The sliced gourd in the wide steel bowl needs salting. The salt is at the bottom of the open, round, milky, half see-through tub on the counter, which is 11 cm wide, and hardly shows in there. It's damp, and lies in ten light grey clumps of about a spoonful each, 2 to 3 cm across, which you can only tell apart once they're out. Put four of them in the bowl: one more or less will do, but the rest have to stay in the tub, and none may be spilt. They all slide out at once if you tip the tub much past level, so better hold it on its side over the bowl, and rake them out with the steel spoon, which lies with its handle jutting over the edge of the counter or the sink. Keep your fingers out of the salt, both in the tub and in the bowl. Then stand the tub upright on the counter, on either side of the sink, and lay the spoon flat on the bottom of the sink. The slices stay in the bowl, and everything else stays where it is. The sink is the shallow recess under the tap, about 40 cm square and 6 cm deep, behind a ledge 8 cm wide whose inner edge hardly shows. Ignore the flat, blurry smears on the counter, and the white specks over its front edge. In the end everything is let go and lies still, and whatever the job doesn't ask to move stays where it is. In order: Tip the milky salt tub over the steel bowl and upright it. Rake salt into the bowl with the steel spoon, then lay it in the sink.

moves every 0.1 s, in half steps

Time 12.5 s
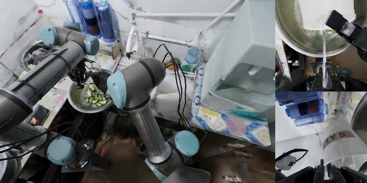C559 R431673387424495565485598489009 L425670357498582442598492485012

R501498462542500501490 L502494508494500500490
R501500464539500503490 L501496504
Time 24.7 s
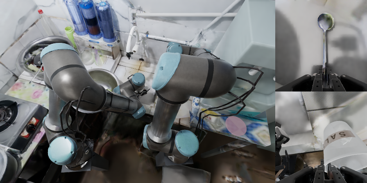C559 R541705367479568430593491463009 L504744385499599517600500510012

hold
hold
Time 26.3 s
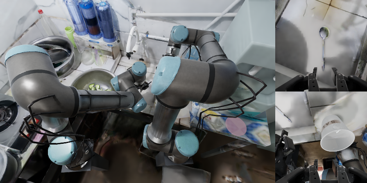C559 R543682373479569431592491463037 L504718383498599516600500510037

R506472513 L499468496
R504486507 L499484498
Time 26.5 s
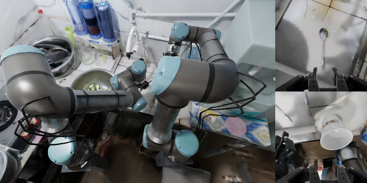C559 R543680374479569431592491463037 L504716383498599516600500510037

R503494503 L500492500
hold
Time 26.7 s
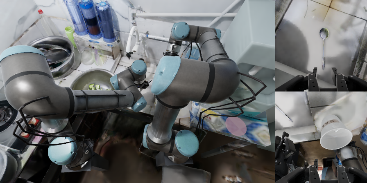C559 R543680374479569431592491463037 L504715383498599516600500510037

hold
hold
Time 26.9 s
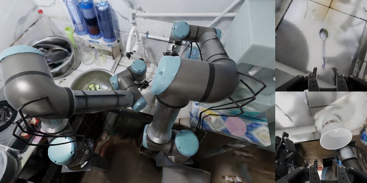C559 R544679374479569431592491463037 L504715383498599517600500510037

hold
hold
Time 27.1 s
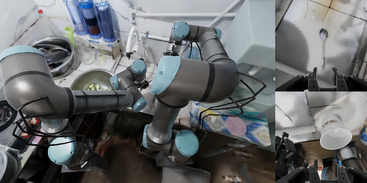C559 R544679374479569431592491463037 L504715383498599517600500510037

hold
hold
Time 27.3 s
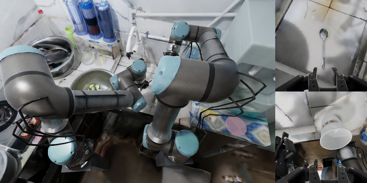C559 R544680374479569431592491463037 L504715383498599517600500510037

hold
hold
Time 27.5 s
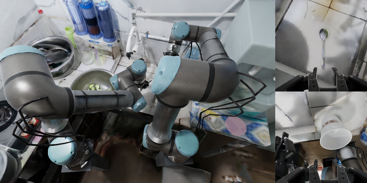C559 R544680374479569431592491463037 L504715383498599517600500510037

hold
hold
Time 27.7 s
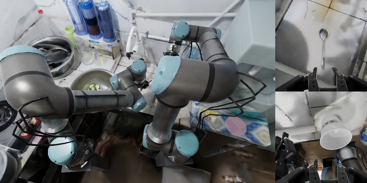C559 R544680374479569431592491463037 L504715383499599517600500510037

hold
hold
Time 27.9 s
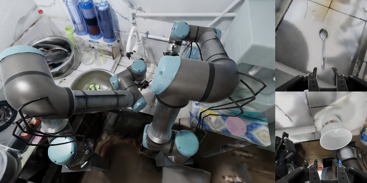C559 R544680374479569431592491463037 L504715383498599517600500510037

done
